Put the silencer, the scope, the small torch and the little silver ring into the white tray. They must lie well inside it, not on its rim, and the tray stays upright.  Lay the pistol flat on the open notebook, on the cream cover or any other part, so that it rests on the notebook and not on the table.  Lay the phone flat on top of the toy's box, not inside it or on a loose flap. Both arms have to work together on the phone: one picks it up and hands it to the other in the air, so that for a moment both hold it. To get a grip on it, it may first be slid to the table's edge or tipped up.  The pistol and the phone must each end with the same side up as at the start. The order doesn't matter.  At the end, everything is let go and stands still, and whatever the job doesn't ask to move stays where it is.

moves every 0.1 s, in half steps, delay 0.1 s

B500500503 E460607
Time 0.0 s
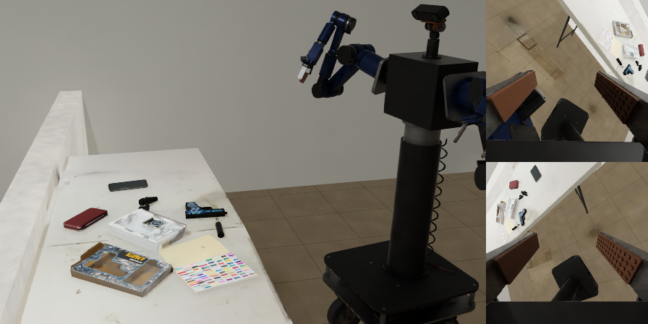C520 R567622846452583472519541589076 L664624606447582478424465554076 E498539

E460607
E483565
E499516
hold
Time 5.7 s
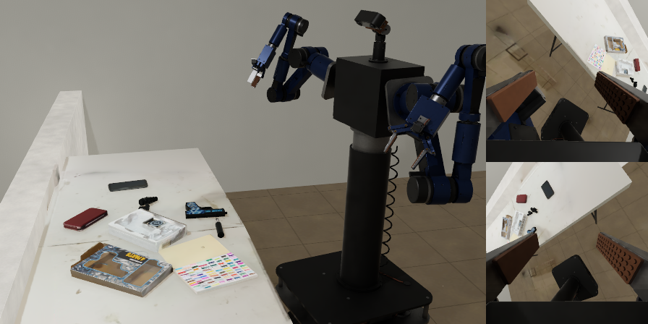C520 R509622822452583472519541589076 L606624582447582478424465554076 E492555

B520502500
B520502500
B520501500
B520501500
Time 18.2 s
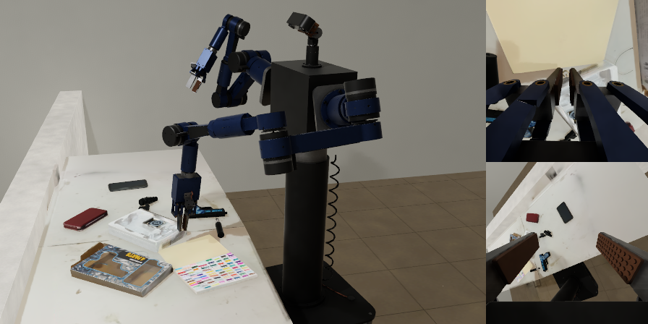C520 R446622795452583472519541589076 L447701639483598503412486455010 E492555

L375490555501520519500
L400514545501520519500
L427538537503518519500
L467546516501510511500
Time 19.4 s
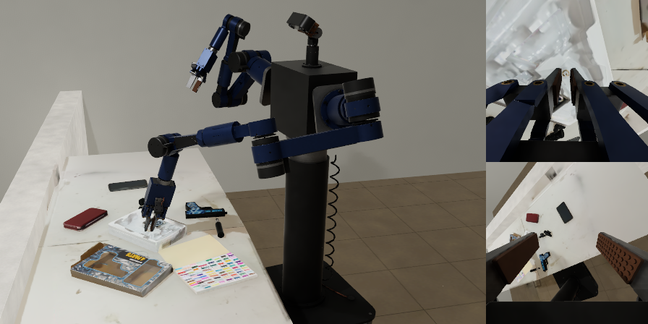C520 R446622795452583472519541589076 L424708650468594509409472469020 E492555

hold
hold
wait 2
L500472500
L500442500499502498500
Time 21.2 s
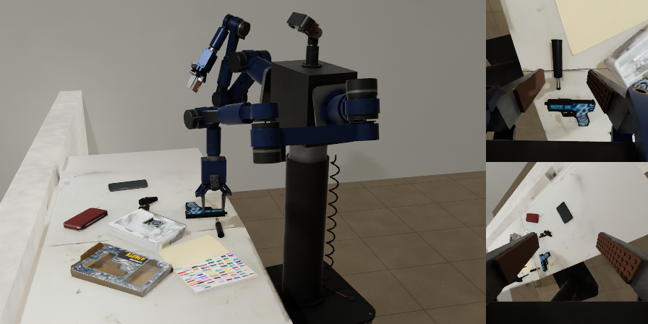C520 R446622795452583472519541589076 L481696660499600500401499483061 E492555

L517500504
L504500501
hold
hold
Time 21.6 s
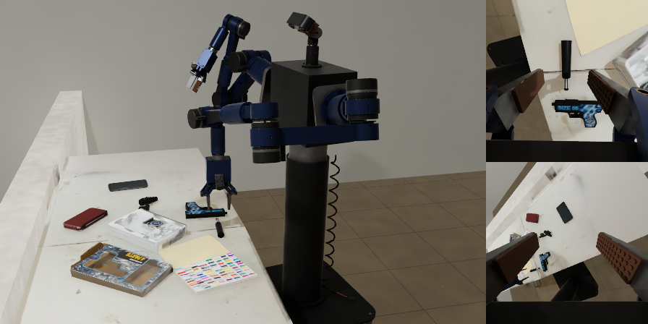C520 R446622795452583472519541589076 L483696661500600500401500484061 E492555

L500526500500498500482
L500554500500498500482
L504572501500500498487
L504580501
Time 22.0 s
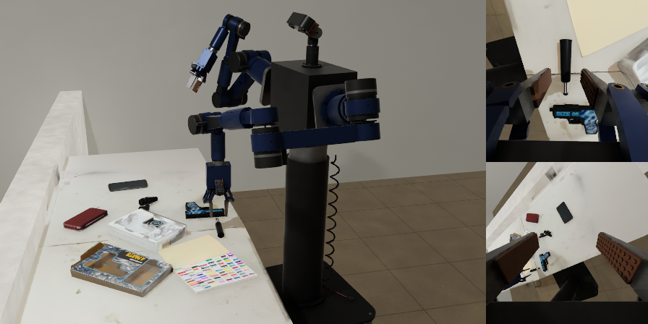C520 R446622795452583472519541589076 L483705661500600499401500483041 E492555

L504562499
L504540499
L502518500500500500468
L502506500500500500468
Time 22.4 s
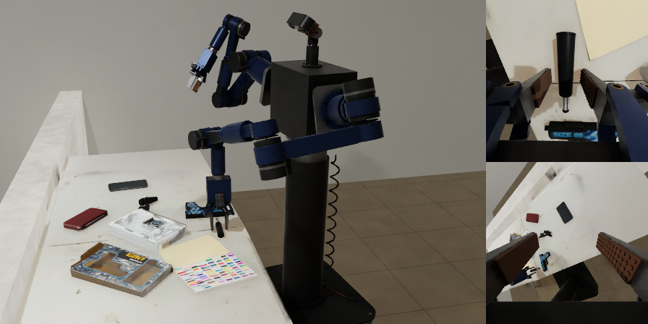C520 R446622795452583472519541589076 L484714660500600499401500483033 E492555

L500500500500500500477
L500500500500500500489
L500500500500500500489
L500500500500500500489
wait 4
L500468500500504502490
L500436500500508502490
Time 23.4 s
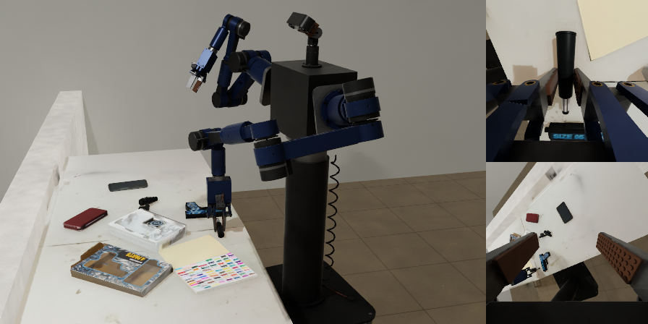C520 R446622795452583472519541589076 L484713661500600500401500485022 E492555

L458434487500524506490
L421446476499538512490
L397466468499540512490
L387482465499538512490
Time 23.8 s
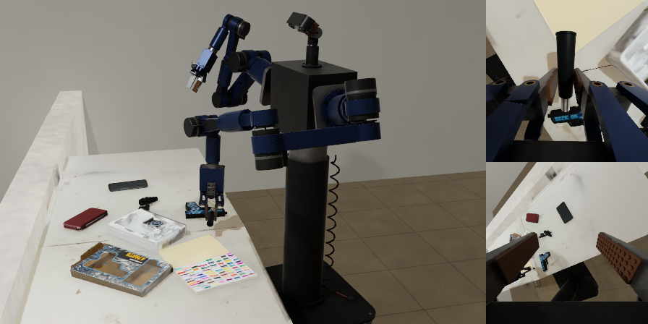C520 R446622795452583472519541589076 L470701657494600500401494511022 E492555

L384490462499536512490
L386492463499538510490
L385490465499538510490
L385490465497536512490
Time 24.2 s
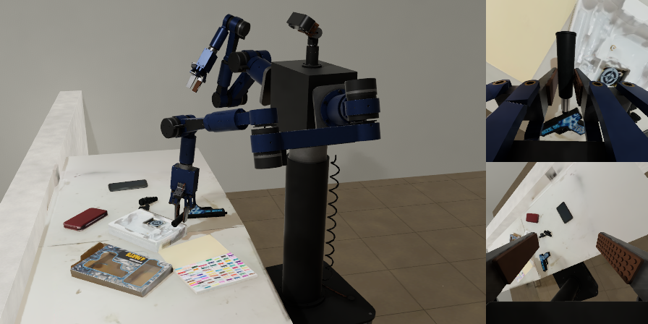C520 R446622795452583472519541589076 L445699649485599502409486540022 E492555

L418520475498534510490
L450548485500532508490
L479550493501518504490
L497540497
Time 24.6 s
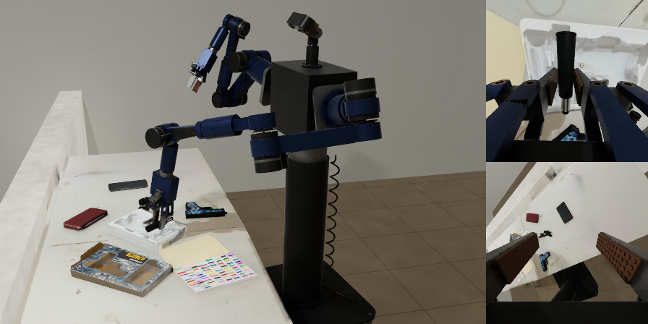C520 R446622795452583472519541589076 L432705645480598505421481558022 E492555

L502520500
L502504500
hold
hold
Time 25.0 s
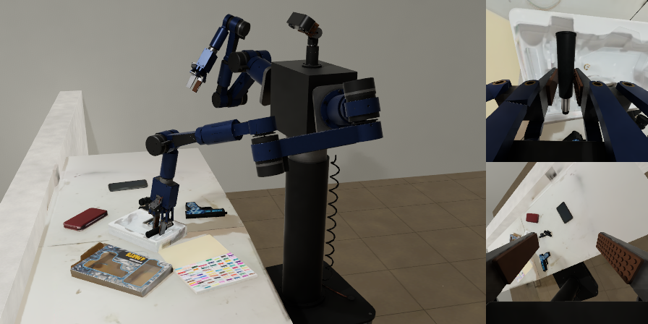C520 R446622795452583472519541589076 L433708645480598506421481558022 E492555

L500500500500500500514
L498500500500500500509
L500500500500500500507
hold
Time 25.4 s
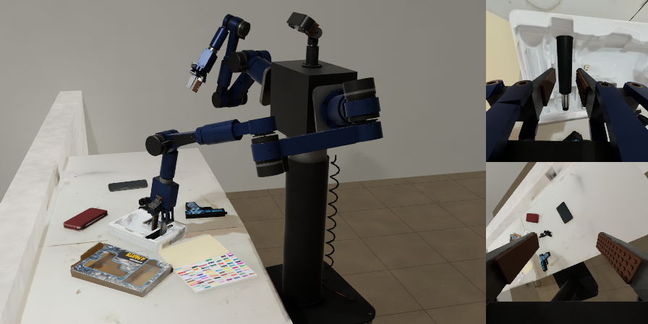C520 R446622795452583472519541589076 L433708645480598506421481558030 E492555

hold
hold
L500470500502496500500
L500438500504492499500
L505428522514472493500
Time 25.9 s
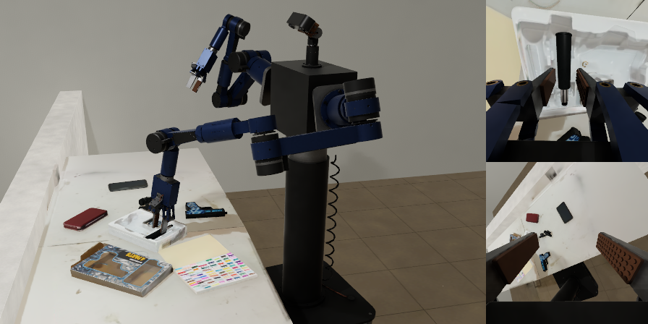C520 R446622795452583472519541589076 L433703646481598507419480556030 E492555

L514430549521452489500
L530462584523448489511
L540494611525448490511
L548506621525450490520
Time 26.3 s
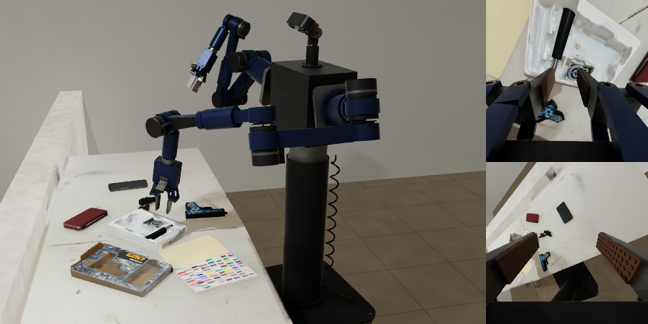C520 R446622795452583472519541589076 L438694662484597517403481516038 E492555

L548506621523450489514
L548506621524450487509
L548506621524450487500
L546506613523454489513
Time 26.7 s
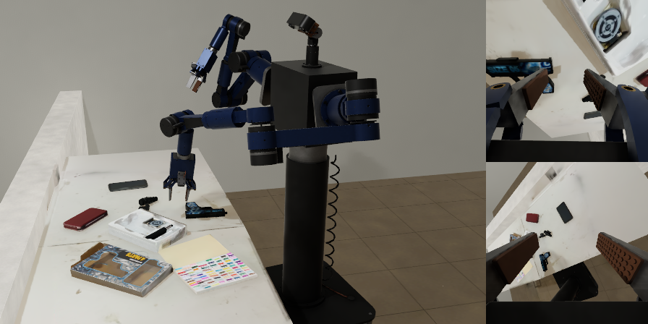C520 R446622795452583472519541589076 L448695687483594528404491473051 E492555

L543504606521458491513
L531504574514472493510
L520502544507484498500
L508500518504492499500
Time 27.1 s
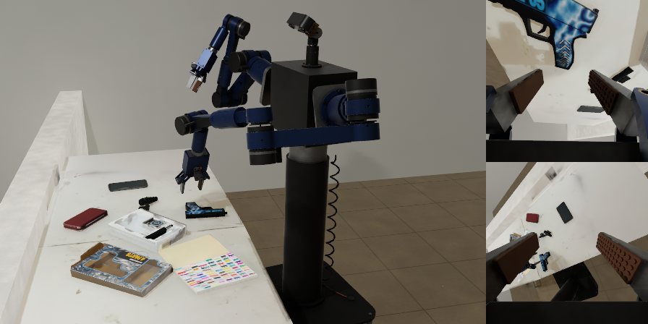C520 R446622795452583472519541589076 L454696703480592534413500450063 E492555

L503502505
hold
hold
hold
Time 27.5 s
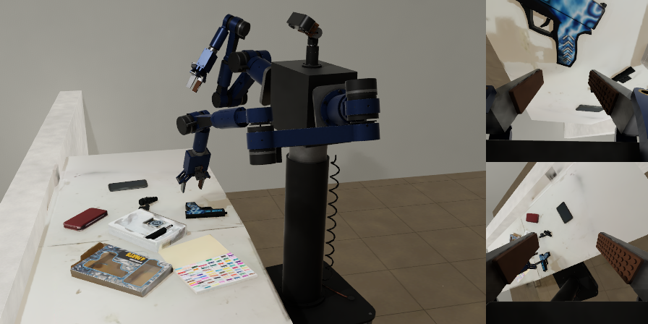C520 R446622795452583472519541589076 L455696704480591535413500451063 E492555

hold
L500526500
L499552498
L500572498
L500580500
L504562501
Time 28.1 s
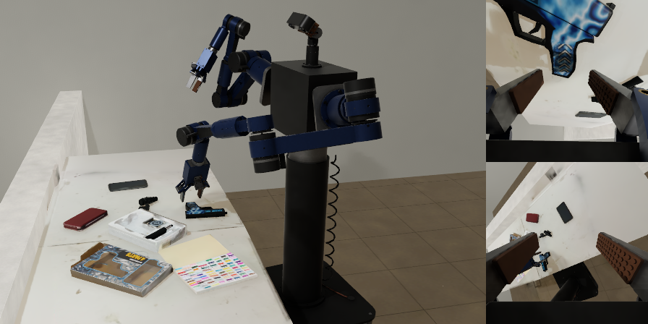C520 R446622795452583472519541589076 L454709704479591535413499450063 E492555

L506540501
L502520500500500500467
L500506500500500500467
L500500500500500500476
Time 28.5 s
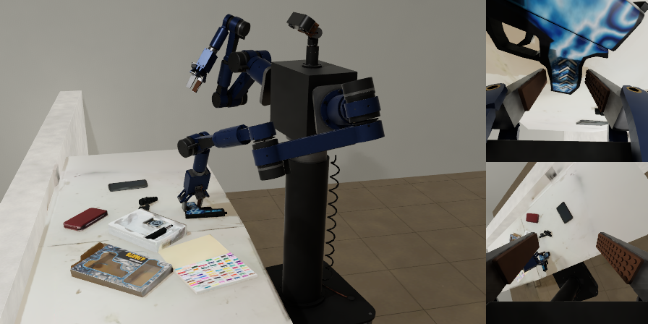C520 R446622795452583472519541589076 L454714704480591535413500450044 E492555

L500500500500500500487
L500500500500500500487
L500500500500500500487
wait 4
L502464500
L500430500500498500490
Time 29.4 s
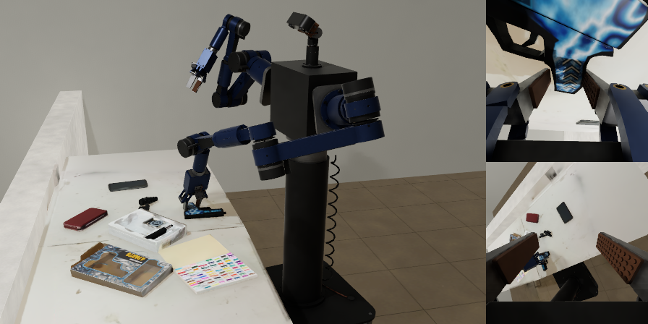C520 R446622795452583472519541589076 L455712705480591536413500451044 E492555

L495416472500492500490
L493418445500486500490
L489454404500484502490
L490490378500486502490
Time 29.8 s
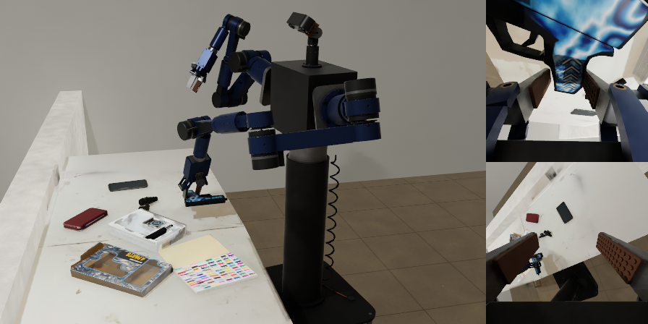C520 R447622796452583472519541589076 L454697694477591534417500444044 E492555

L492506366500486500490
L492506366500484500490
L493506364500484500490
L492508366500484500490
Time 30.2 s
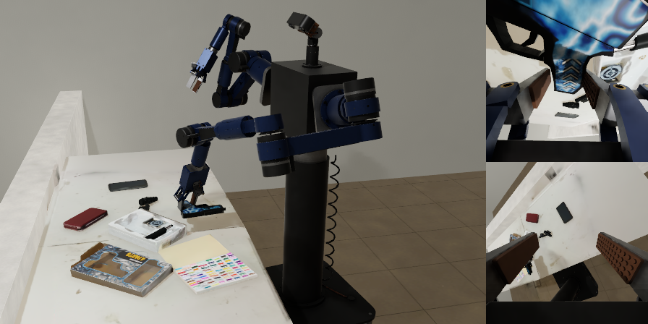C520 R447622796452583472519541589076 L453699666474591531424500435044 E492555

L492508366498484500490
L494506367498484500490
L494506367500486500490
L495508365500486500490
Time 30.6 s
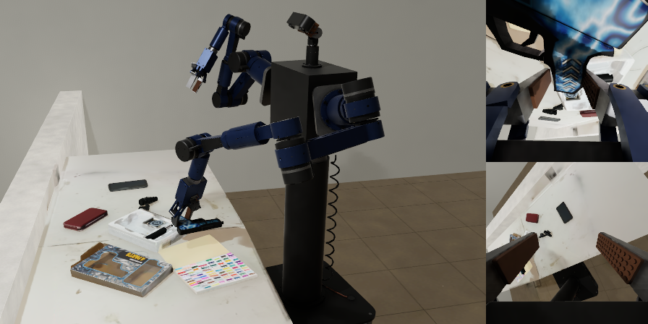C520 R447622796452583472519541589076 L451700639470591528431499428044 E492555

L495540404500484500490
L498570444500484500490
L503564478500492498490
L504546493
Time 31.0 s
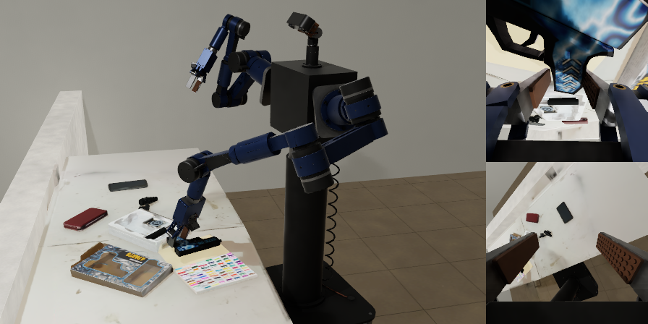C520 R446622795452583472519541589076 L451711624468592525438500421044 E492555

L502524500
L500506500
hold
hold
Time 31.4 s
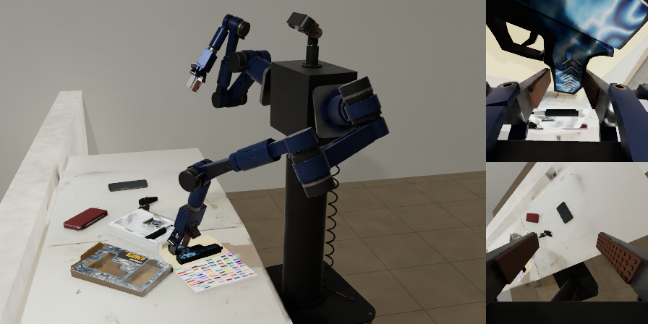C520 R446622795452583472519541589076 L452714624468592525438500421044 E492555

hold
R486492498491526496500 L500500500500500500514
R470484495483550494500 L500500500500500500511
R468486498484558492500 L500470500499500498509
R470490496482560491500 L500438500
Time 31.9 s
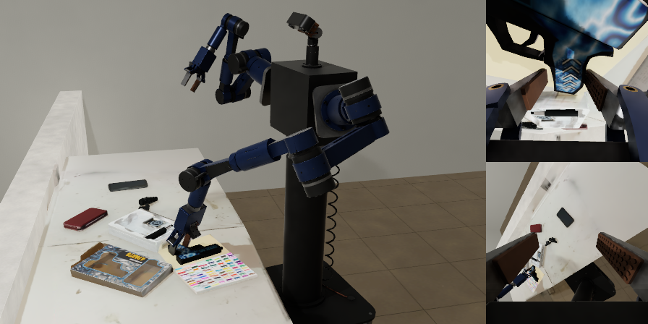C520 R441620794448582477546550574076 L452712624469592525438500421053 E492555

R472494495482560491500 L511406497492500490500
R475496494482560491500 L525388490484498481500
R474502489484552490500 L561410480484500481500
R473506485486546490500 L598442471484502481500
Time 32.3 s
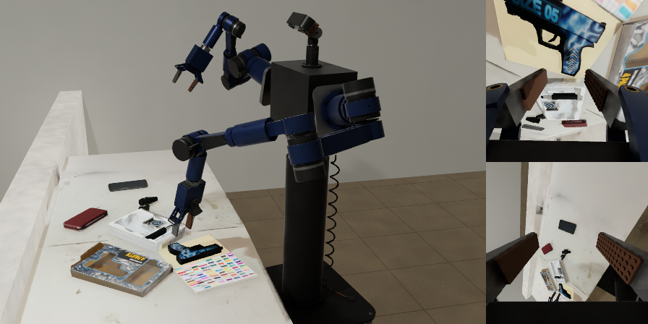C520 R435618791446583488575554538076 L459692622480597516438500421053 E492555

R469532461487538486500 L614458465484500482500
R464556439487532484500 L614460465486500482500
R471582433490532483500 L608464465486500482500
R478594424488530483500 L599466467485500484500
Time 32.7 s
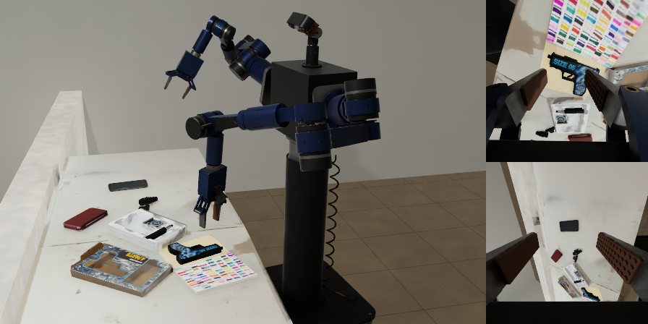C520 R428628779451587493587549507076 L484685615495600505438500421053 E492555

R479600420488530483500 L567476478490500489500
R479600420488530483500 L538486487495500495500
R481600419488528483500 L518494494
R481600419486530482500 L504500499
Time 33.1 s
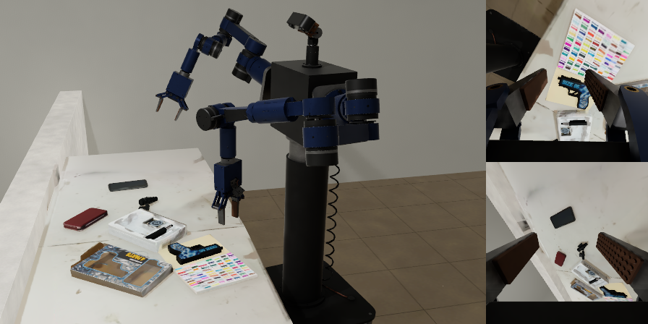C520 R422648762460591492590538480076 L494681611500600500438500422053 E492555

R482600417486530482500
R480598417485530484500
R480598415485528484500
R480598415486528482500
